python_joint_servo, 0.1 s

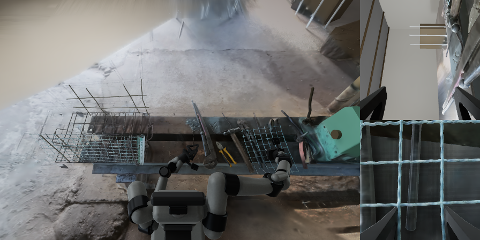R joints -30 73 -44 -53 60 10 -37, 403 -627 27, 58 4 -81, 10 -99 2, 44. L joints 33 7 -24 -131 -98 -37 -12, 383 -117 124, 61 -79 0, 0 0 -100, 69. Camera -123 4 1231, 54 -1 -84, 0 -100 1
right.servo_j([-0.531, 1.269, -0.763, -0.919, 1.052, 0.168, -0.654])
right.gripper.move(0.044)
left.servo_j([0.584, 0.130, -0.424, -2.283, -1.712, -0.638, -0.209])
left.gripper.move(0.069)

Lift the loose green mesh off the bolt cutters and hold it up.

right.servo_j([-0.569, 1.375, -0.838, -1.031, 1.158, 0.185, -0.618])
right.gripper.move(0.000)
left.gripper.move(0.070)
